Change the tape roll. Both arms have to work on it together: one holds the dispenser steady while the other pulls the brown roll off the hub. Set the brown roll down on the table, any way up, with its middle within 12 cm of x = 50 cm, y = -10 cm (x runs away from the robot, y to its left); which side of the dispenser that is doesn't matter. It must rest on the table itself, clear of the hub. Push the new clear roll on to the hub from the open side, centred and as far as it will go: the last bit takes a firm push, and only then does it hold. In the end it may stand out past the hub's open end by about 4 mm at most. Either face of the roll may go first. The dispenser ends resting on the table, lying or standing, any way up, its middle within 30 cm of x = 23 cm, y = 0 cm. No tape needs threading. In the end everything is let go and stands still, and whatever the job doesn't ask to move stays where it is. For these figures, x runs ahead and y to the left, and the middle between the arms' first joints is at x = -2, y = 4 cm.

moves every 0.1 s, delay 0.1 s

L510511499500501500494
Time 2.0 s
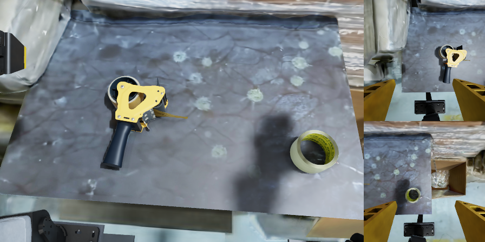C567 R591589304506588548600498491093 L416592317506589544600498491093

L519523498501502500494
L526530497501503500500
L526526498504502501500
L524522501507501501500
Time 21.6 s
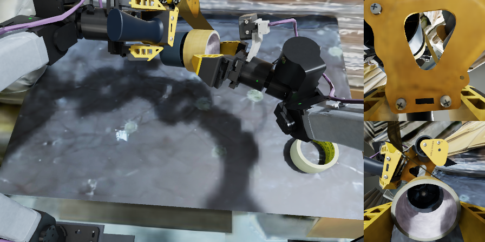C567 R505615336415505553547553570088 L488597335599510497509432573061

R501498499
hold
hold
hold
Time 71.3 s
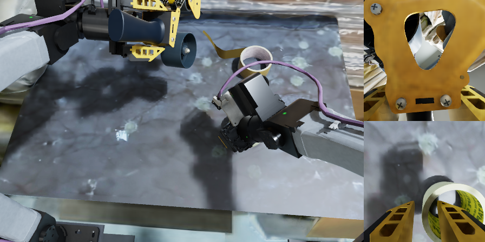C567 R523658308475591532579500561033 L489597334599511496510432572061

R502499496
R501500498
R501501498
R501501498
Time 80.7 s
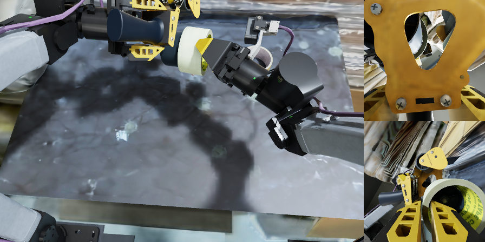C567 R503605335423492563521590538011 L488597334599510496510431572061

R492498500495505488490
R492499501496505489490
R493500501496505490490
R493500501496505491490
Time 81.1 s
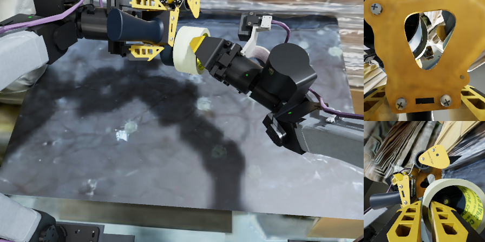C567 R500605336424499565530589535011 L488597335599511496510432572061

R494500501496505492490
R494501501496504493490
R495501501497503494490
R495501501497503495490
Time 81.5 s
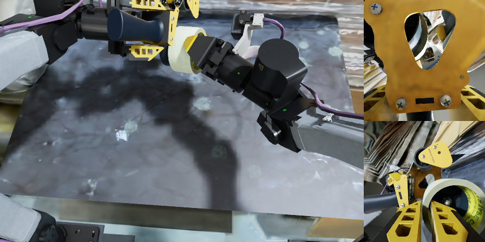C567 R498606336426504567534588533011 L488597335599511497510432573061

R493502502497503495490
R493502502497503495490
R494502502498502496490
R496502501498502496490
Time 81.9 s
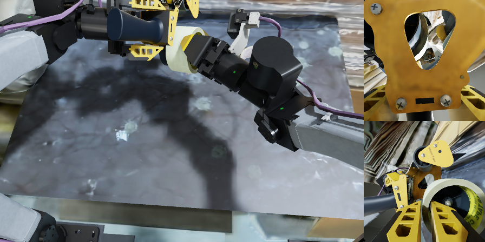C567 R496606337427506568537587532011 L488597335599511497510432573061

R497502501498502497490
R497502501498501497490
R497502501498501497490
R498502500499501497490
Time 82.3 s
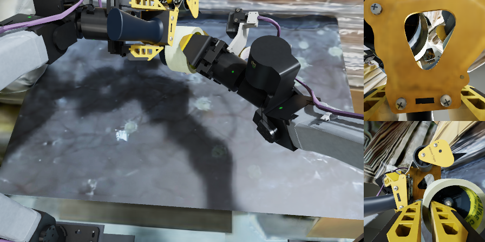C567 R496606337428507569538587531011 L488597335599511497510432573061

R499502500
R500502500
hold
R500502499
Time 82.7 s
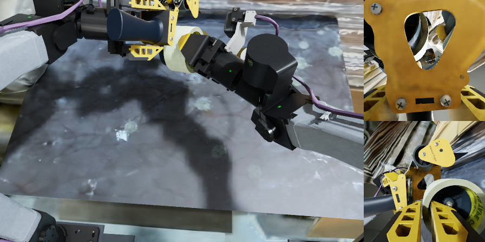C567 R495606337428508569540587531011 L488597335599511497510432573061

R500502499
R500502499
R501502499
R501502499
R501502499
hold
R501502499
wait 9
R501502500499500500523
R501501500499500500523
R500502500499500500518
R500506500
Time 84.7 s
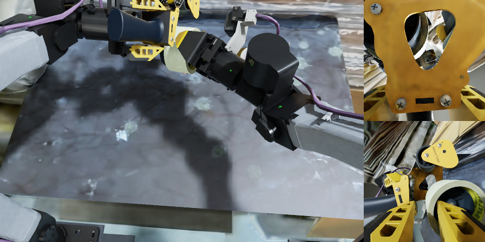C567 R495605337428508569539586531032 L488597335599511497510432573061

R500509501
R500509501
R500508501
R500508501
R500508501
R500508501
R500508501
R500508501
R500507501
R500507501
R499507501
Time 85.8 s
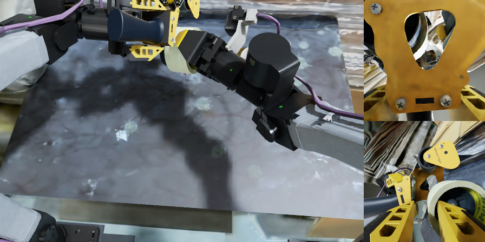C567 R495604337428507569539586532033 L488597335599511497510432573061

R499507500
R499506500
R500504500
R500503500
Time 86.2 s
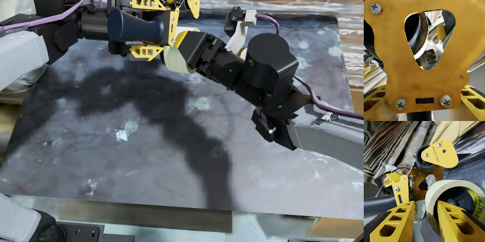C567 R495605337428508569539586531033 L488597335599511497510432573061

R500503500
R500503500
R500502500
hold
hold
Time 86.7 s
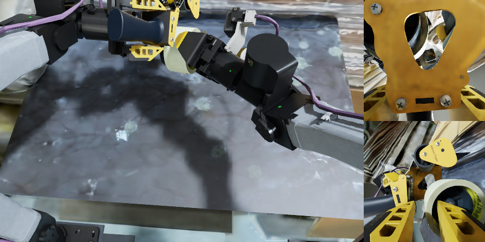C567 R495606337428509569540586531033 L488597335599511497510432573061

hold
R506501499
R510501498
R511501496
R512496496
R513490496
R513485495503500502500
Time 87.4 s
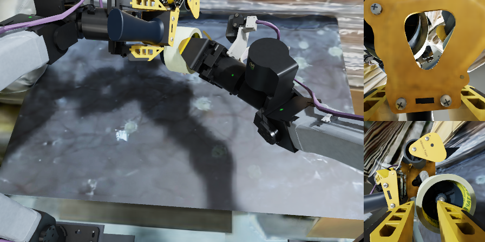C567 R496610336428512568541587528033 L488597335599511497510432573061

R515483495503501502500
R517482496503501502500
R514483496504501502500
R510485496503501502500
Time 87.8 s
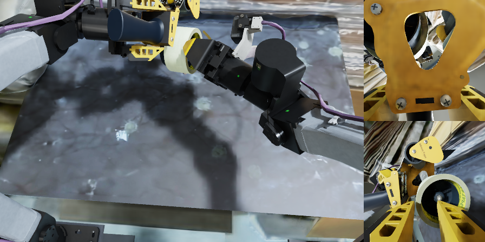C567 R499609336428512568541587528033 L488597335599511496510432573061

R507485496503501502500
R507485497503501502500
R507485497503501501500
R507485497503501501500
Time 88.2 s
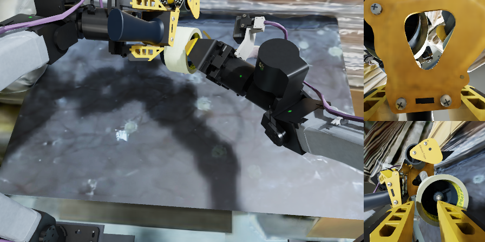C567 R500609335428512568541587528033 L488597335599511496510432573061

R505486498503501502500
R503491499
R501497500
hold
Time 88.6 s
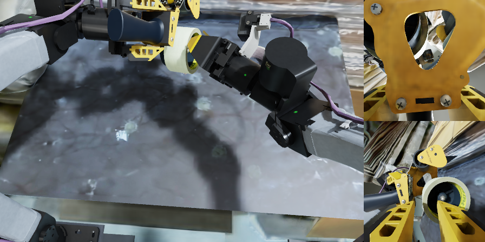C567 R501606334428510569540587530033 L488597335599511496510432573061

R501498501
R500498501
R500498501
R500498501
R500498501
R500498501
hold
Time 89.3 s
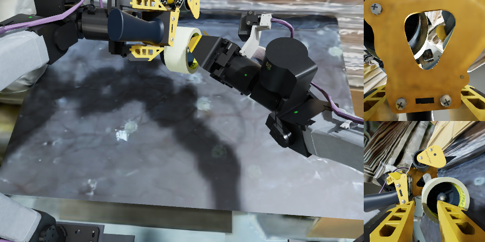C567 R501606334428509569540587530033 L488597335599511496510432573061

hold
hold
hold
hold
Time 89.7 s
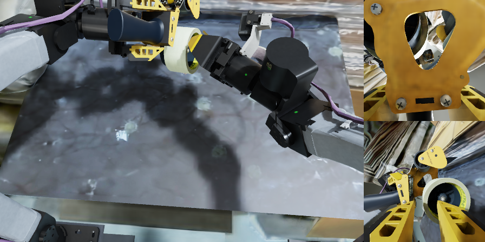C567 R501605335428509569539587530033 L488597335599511496510432573061

R501502500506497496540
R503504500512495492540
R504507499517492489523
R502511498520490486500
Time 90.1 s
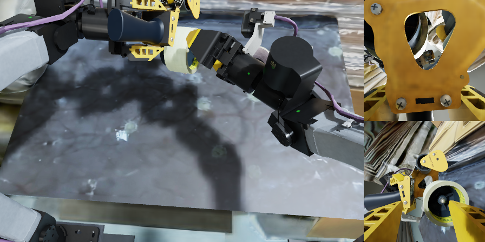C567 R503604335427506569541584536073 L488597335599511496510432573061

R499515497521489485500
R496517497521489484500
R495518497521488484500
R495517498522488484500
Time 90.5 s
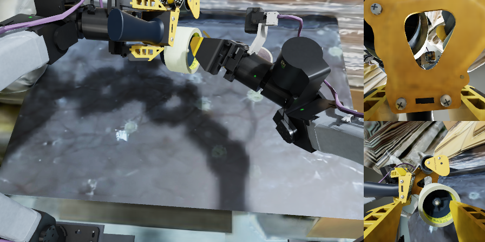C567 R504605335423502564546571554075 L488597335599511496510432573061

R496517498522488484500
R496516498522488484500
R495514498523488484500
R495513498523488484500
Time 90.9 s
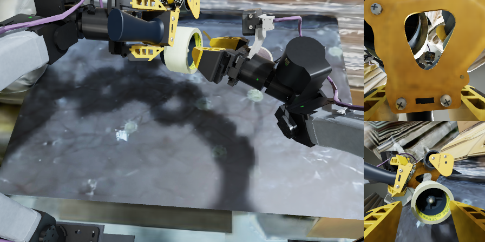C567 R505609335417501556548552570075 L488597335599511496510432573061

R495511500523488485500
R495509501524488485500
R494507504518491489500
R494507505512494493500
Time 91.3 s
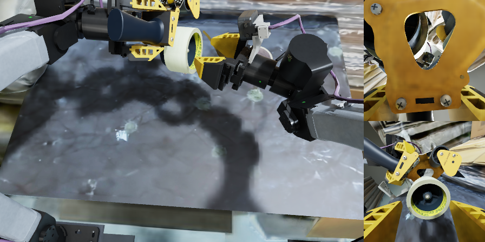C567 R505611335413501549547533582075 L488597335599511496510432573061

R493507504506496496500
R495506504504497497500
R495504504503497498500
R496504504502498498500
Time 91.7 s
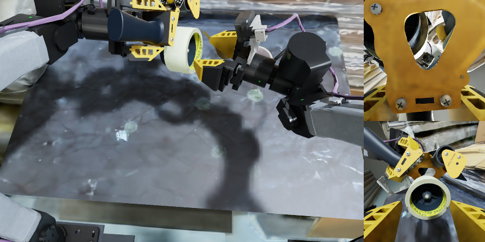C567 R505612335411501546545523586075 L488597335599511496510432573061

R496505504501498498500
R496505504
R497505504
R498505502
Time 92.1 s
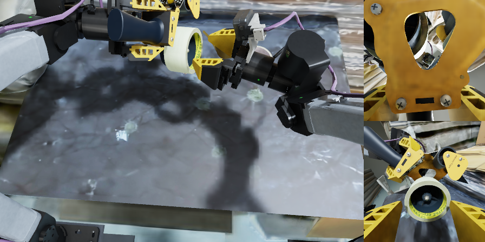C567 R504612336411500545544521587075 L488597335599511496510432573061

R499505501
R500505500
R500504500
R500503500
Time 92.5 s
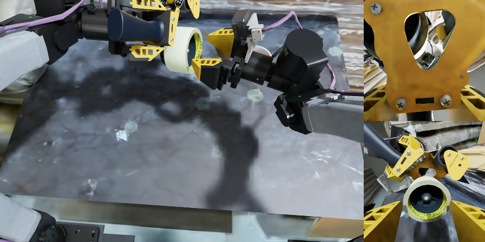C567 R504612336410501544544520588075 L488597335599511496510432573061

R500502500
hold
hold
hold
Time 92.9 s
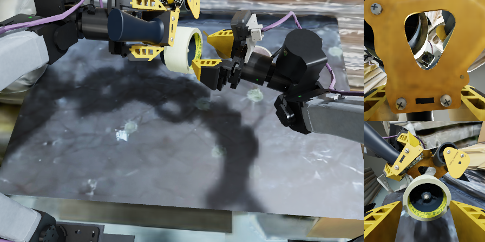C567 R504613336410502544544521587075 L488597335599511496510432573061

hold
R498500502
R496501503
R494501505
R492502505
R491502504
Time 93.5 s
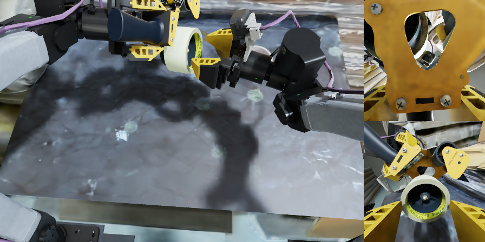C567 R503613337410502544544521587075 L488597335599511496510432573061

R490502503
R489502501
R488502501
R492501502
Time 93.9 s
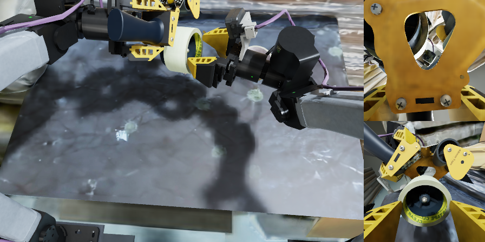C567 R501614338410502543543521588075 L488597335599511496510432573061

R494501502
R496501502
R497500501
R497500501
R497500501
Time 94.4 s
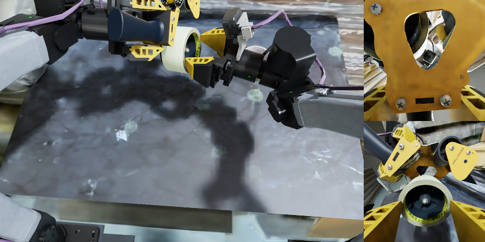C567 R500614338410502543543521588075 L488597335599511496510432573061

R497500500
hold
hold
hold
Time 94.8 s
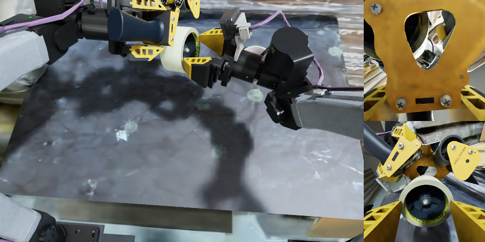C567 R499614338410502544544521587075 L488597335599511496510432573061

hold
hold
hold
hold
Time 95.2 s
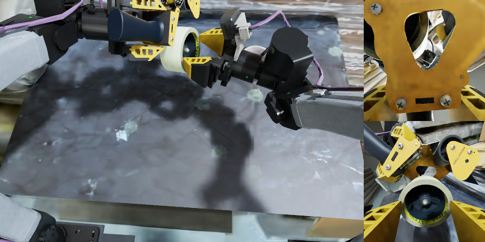C567 R499614338411502545544521587075 L488597335599511496510432573061

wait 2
R499500500500500500506
R499500500500500500506
R496500501
R494501503
R495500503
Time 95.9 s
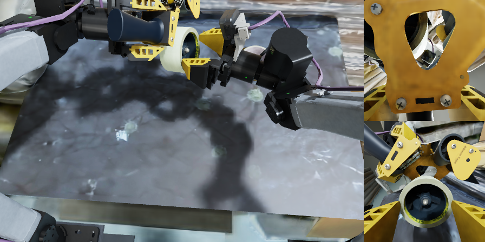C567 R499615338410502544544521587081 L488597335599511496510432573061

R494501503
R494500504
R495500504
R494501504
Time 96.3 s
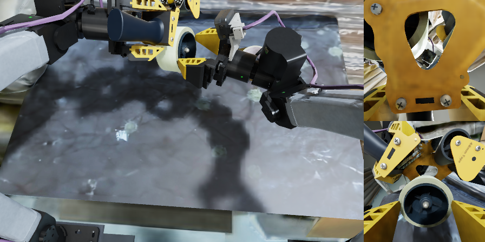C567 R497615339410502544544521587081 L488597335599511497510432573061

R493501504
R494501503
R492501503
R491502503 L502500497
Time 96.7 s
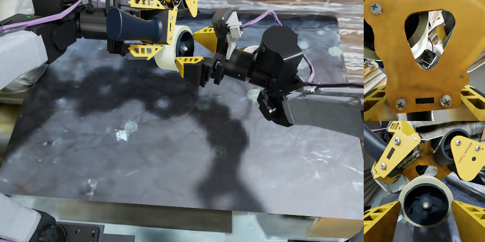C567 R496615340410502544544521587081 L487597336599511498509432573061

R491502503 L502500497
R490502503 L502499496
R488502502 L503499495
R489502502 L503499495
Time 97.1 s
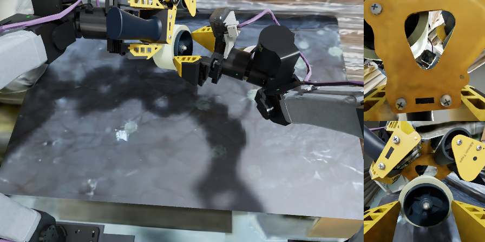C567 R495616341410502544544521587081 L487598336599512499509432573061

R489502502 L503499495
R487503503 L503499495499503499490
R487503502 L504499495499503499490
R488503501 L505499494498503499490
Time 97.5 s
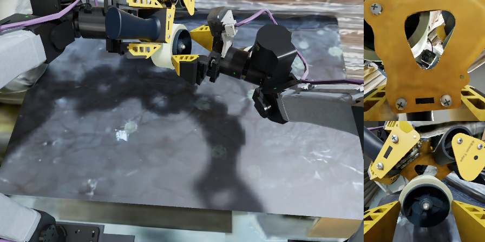C567 R494616342410502544544521588081 L486598337599512500508431572061

R490503499 L506499493498504499490
R490502499 L506499492498504499490
R490503499 L506499492498504499490
R490503499 L506499492498504499490
R490502499 L506499492498504499490
R490502499 L506499492498504499490
R490503499 L506499492498504499490
R503499494 L506499492498504499490
R517496489 L506499492498504499490
R522495486 L506499492498504499490
R533491482 L505506493500501504490
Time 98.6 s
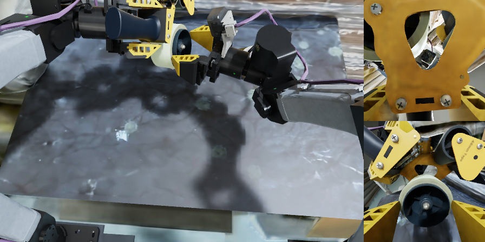C567 R495616341410502544544521587081 L487598336599512499509431572061

R539485481 L500514499503496509490
R538484482 L494518505504492512490
R543480484501502499500 L490520511506488515490
R541482480500501498500 L489519515510485517490
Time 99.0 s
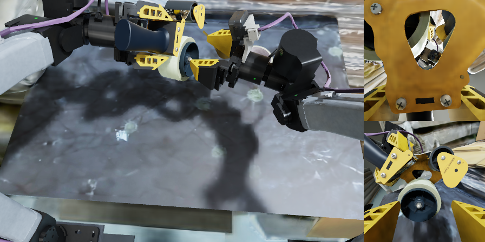C567 R505615338412503547546522586081 L490601332599516494515433573061

R540486475498500497500 L490518515512485518490
R541488474498501496500 L489516514514486519490
R541491473497501495500 L488514513515487520490
R540494473496500495500 L486513512515487520490
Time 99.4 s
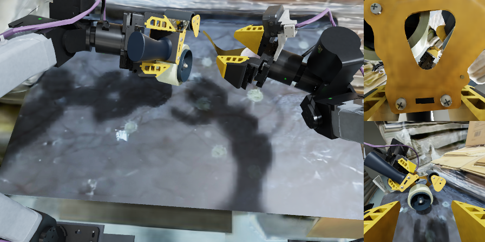C567 R518608335414504551551521584081 L491609332596529502519432571061

R526498478496499496500 L485516512516488523490
R513504482496497497500 L484518513517489526490
R502509485496496497500 L483522513517489528490
R501509486496496498500 L482522515518489530490
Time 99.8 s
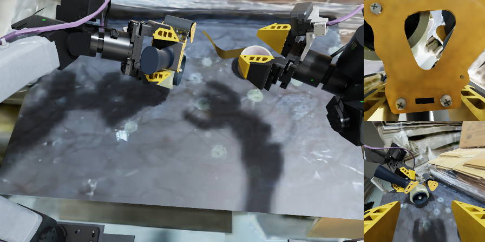C567 R527605332416506553553520582081 L491616332589545508529431566061

R500506487498497499500 L481519517519491530490
R501504488498497499500 L480517518520493531490
R501501490 L478515520520494531490
R501497494 L478514522521494531490
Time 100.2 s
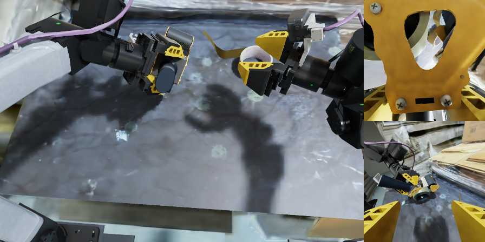C567 R526608330415509552552522582081 L491624330577562513543433561061

R502498497 L478516524520495532490
R502501499 L477519524519495532490
R501502500 L476520525519496533490
L474523526518497534490
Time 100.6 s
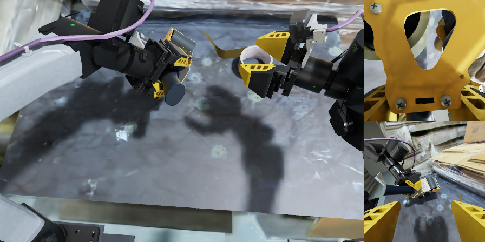C567 R526607328414509550551522583081 L491630330561577520561438549061

L473525526518497535490
L472523527518497535490
L471521527518497535490
L471519527519498535490
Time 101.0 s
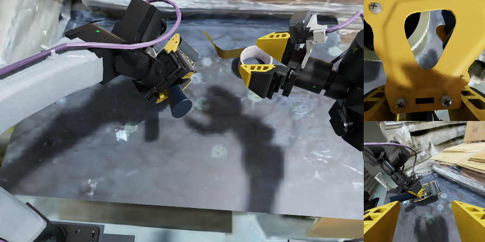C567 R527607328414509550551522583081 L491638329543587525577450540061

L470517528519499536490
L469516528520499536490
L468514528520499536490
L467513528520499537490
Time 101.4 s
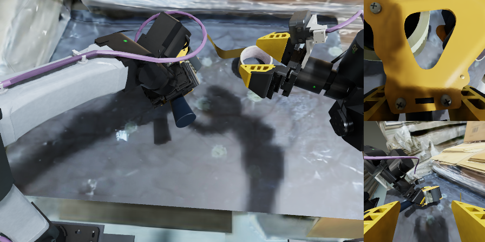C567 R527607328414509550551522583081 L491645329528591530588463530061

L467512529520499537490
L467511530521500538490
L466513529519498532490
L466512528518496526490
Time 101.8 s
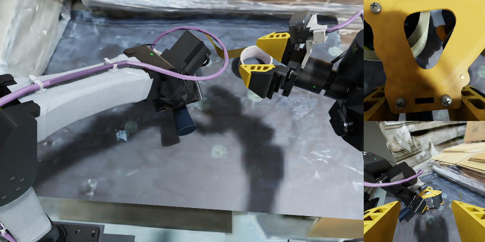C567 R527607328414509550551522583081 L491654330508593537597484518061

L467508529517494521490
L467508528516493518490
L467510524513493518490
L467511521512493517490
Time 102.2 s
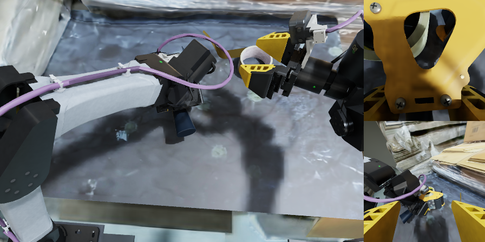C567 R527607328414509550551522583081 L491658332504591541598489516061

L467510520512493517490
L467508520512493516490
L467510519511493516490
L466512518509493516490
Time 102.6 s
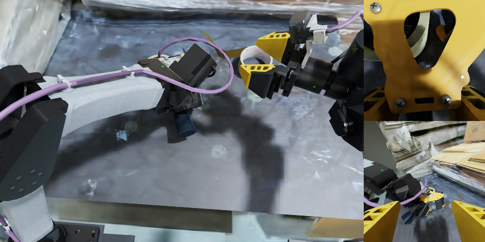C567 R527607328414509550551522583081 L491660333503590543598489515061

L466512516509492516490
L466511515508492516490
L465511513507492516490
L465510513506492516490
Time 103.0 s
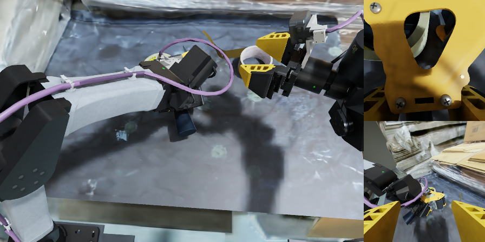C567 R527607328414509550551522583081 L491660334503589546598489515061

L465510512506492516490
L465510512506492516490
L467509510506493515490
L470507508505493513490
